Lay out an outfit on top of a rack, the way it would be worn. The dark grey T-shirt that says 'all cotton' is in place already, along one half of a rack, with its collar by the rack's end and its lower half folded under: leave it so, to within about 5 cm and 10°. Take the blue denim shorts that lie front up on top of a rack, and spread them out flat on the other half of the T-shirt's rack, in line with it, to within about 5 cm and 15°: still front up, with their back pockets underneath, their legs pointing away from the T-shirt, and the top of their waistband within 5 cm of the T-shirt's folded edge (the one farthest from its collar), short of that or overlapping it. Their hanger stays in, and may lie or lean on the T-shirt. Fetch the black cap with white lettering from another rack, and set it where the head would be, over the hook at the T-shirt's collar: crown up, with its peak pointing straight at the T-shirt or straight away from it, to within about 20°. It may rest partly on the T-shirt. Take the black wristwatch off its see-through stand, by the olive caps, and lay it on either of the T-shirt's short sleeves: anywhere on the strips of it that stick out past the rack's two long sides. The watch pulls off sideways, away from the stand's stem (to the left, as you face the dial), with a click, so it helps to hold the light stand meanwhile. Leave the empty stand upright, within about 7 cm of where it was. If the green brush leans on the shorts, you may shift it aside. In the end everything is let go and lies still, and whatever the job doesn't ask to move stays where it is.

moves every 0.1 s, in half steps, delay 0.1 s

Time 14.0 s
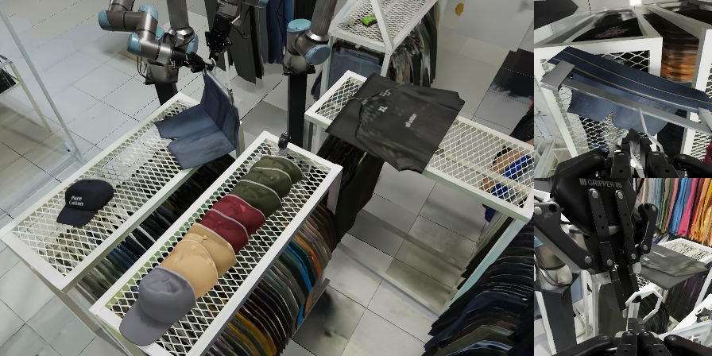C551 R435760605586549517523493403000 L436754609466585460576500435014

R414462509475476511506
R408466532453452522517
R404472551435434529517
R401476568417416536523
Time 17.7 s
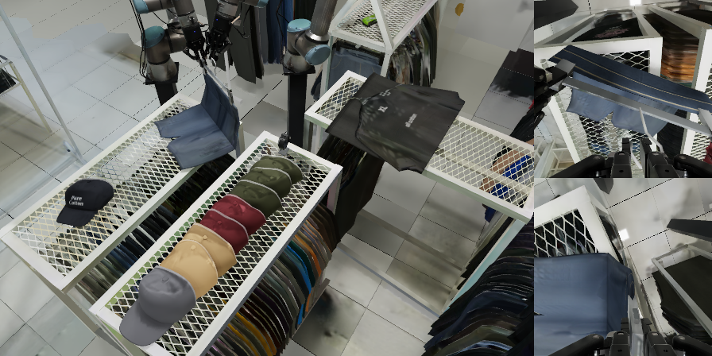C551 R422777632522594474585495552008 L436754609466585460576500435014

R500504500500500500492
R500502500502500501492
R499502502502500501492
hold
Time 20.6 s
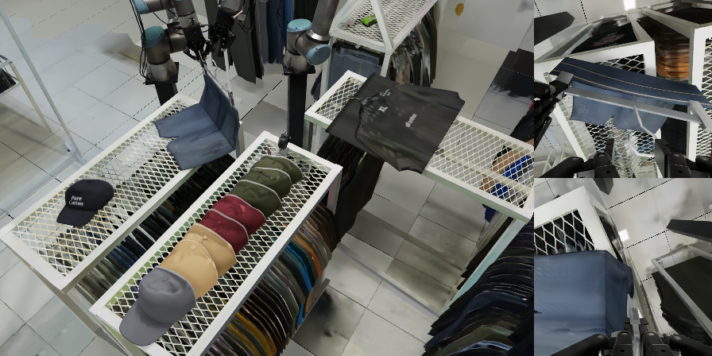C551 R422778633521594474585495552008 L440748611465587466562494422045

L523484440499638449500
L523486432500648444500
L524486426501656443500
L525486424502658441505
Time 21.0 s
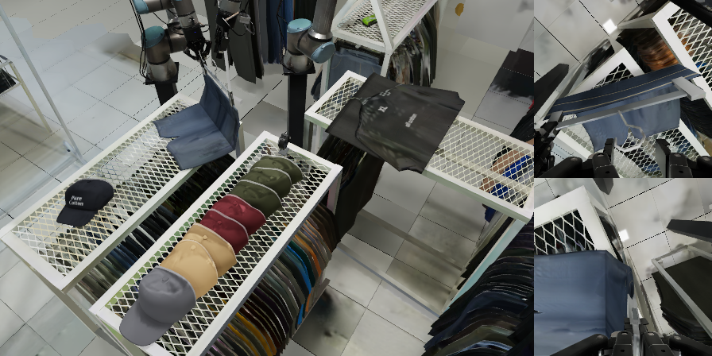C551 R422778633521594474585495552008 L443746604471594483511485402046

L526486423502660441505
L525506429502650444505
L521528436502638448505
L517566450502616457500
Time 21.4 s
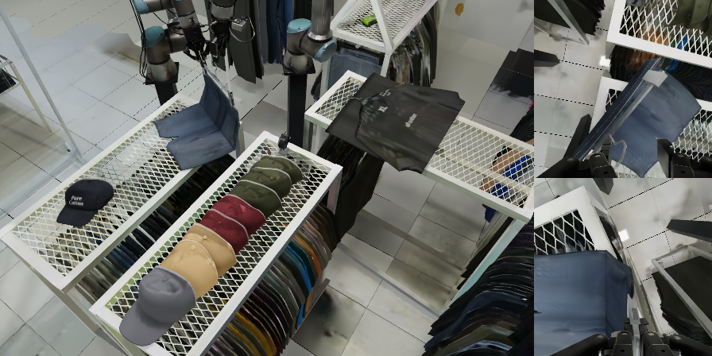C551 R422778633521594474585495552008 L446746594490599497443492418052

L510596462502596464500
L506610473503574471500
L505616480501562478500
L503590488500542484500
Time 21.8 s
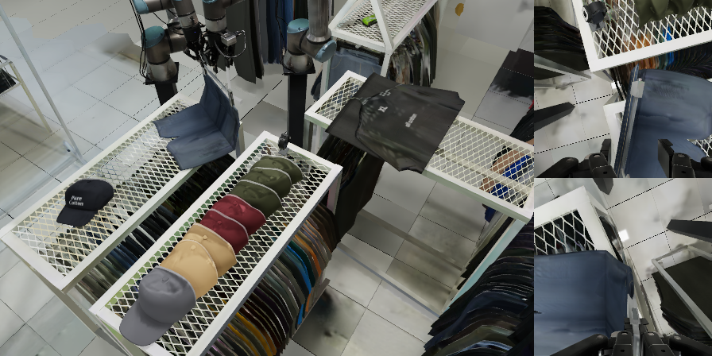C551 R422778633521594474585495552008 L447756590501600499420500440052

L501562494500528488500
L499536497500514493500
L498520499500508496500
L500512500
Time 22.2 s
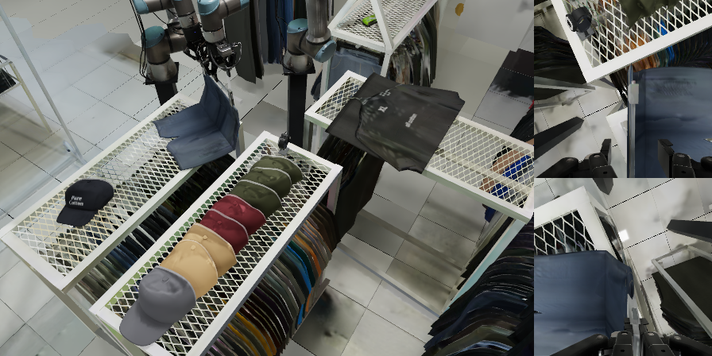C551 R422778633521594474585495552008 L447763589505600498414504450052

L500508500
L500504500
hold
hold
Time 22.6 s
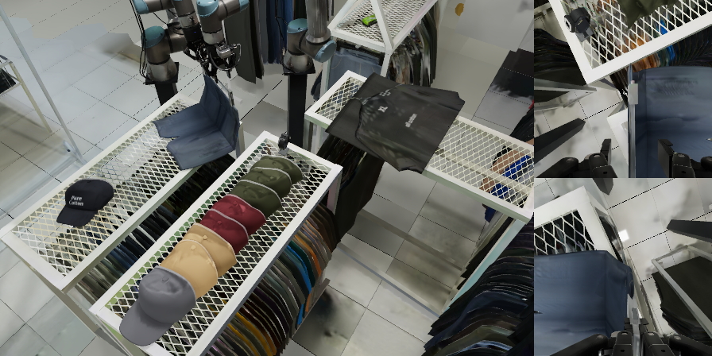C551 R422778633521594474585495552008 L447764589506600498413504451052

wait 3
L500522500499498502494
L501548498499498502494
L503574499499498502488
L504590498502498501488
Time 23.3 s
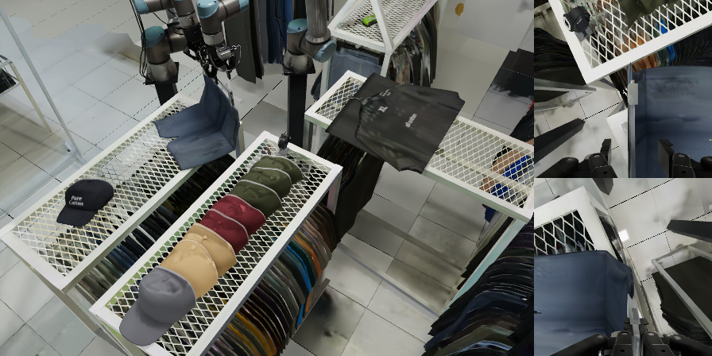C551 R422778633521594474585495552008 L447768589506600498413504450046

L505596499502500501489
L505594499502500501490
L505586499500500500491
L505580499500500500492
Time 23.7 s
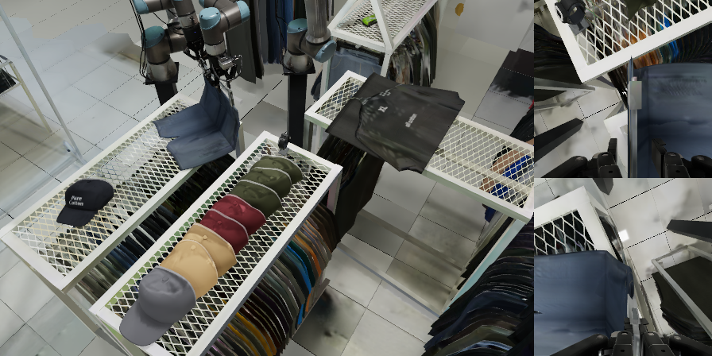C551 R422778633521594474585495552008 L447778589506600498413504450036

L505560499500500500464
L505542499500500500464
L505524499500500500468
L503514499500500500469
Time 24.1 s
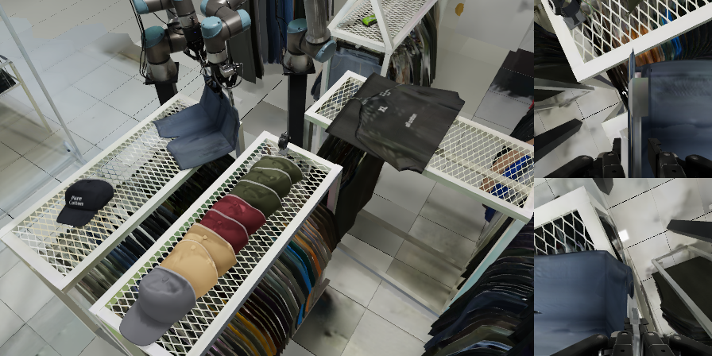C551 R422778633521594474585495552008 L448785589505600498413504450013

L503508499500500500483
L503504499500500500491
L503504499500500500492
L503502499500500500492
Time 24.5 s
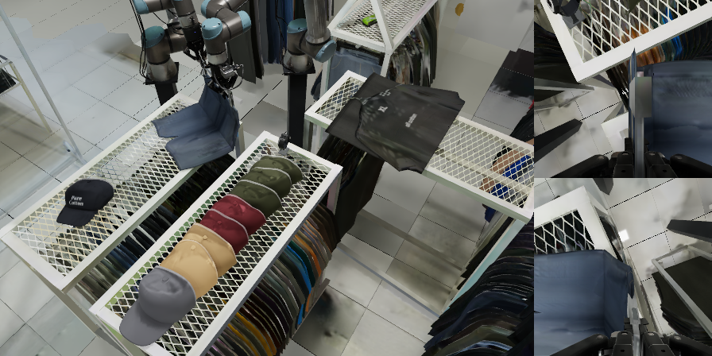C551 R422778633521594474585495552008 L448785589505600499413504450009

hold
hold
hold
hold
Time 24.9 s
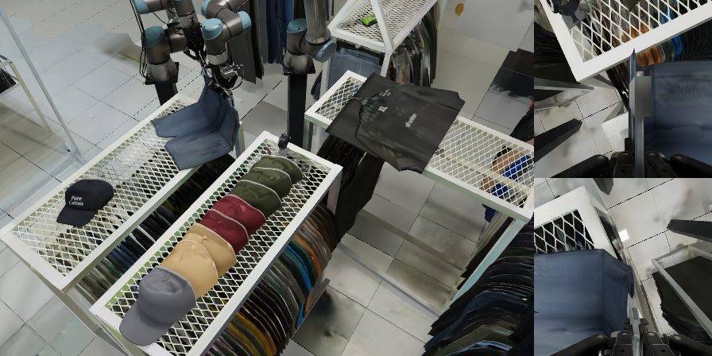C551 R422778633521594474585495552008 L448786589505600499413504450009

R500500500500500500540
R500500500500500500540
R500500500500500500540
R500500500500500500540
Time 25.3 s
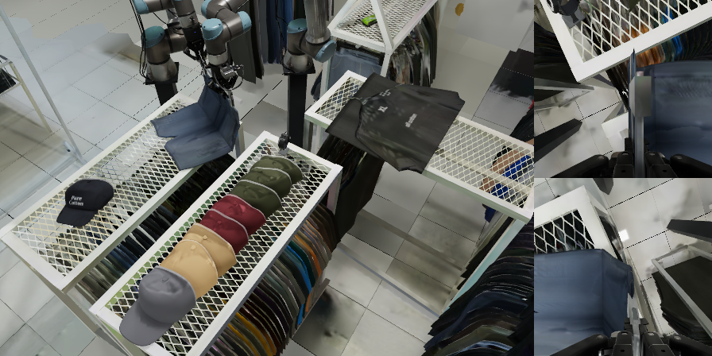C551 R422778633521594474585495552014 L448786589505600499413504450009

R500500500500500500536
R500500500500500500522
R500500500500500500508
hold
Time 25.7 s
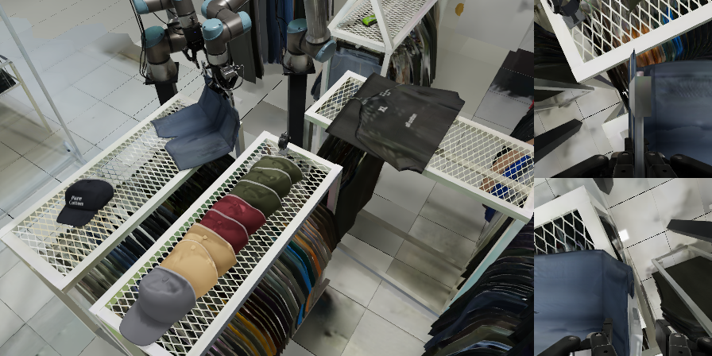C551 R422778633521594474585495552049 L448786589505600499413504450009

hold
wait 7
R493472508
R487444515
R467408513497498501500
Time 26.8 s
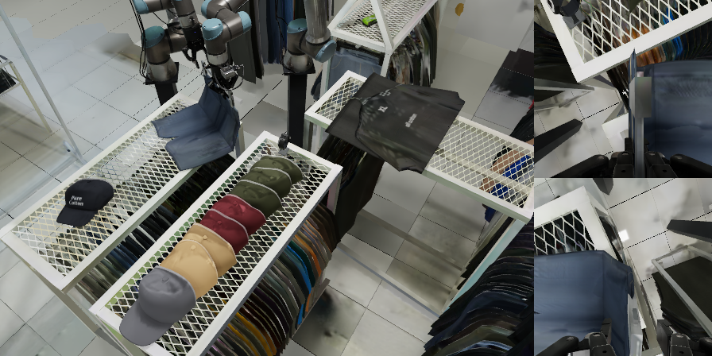C551 R422776633521594474585495552050 L448785589505600499413504450009

R448382510493494500500
R413398471482488503509
R381420434474480506509
R357448400466474508515 L498470496496496507492
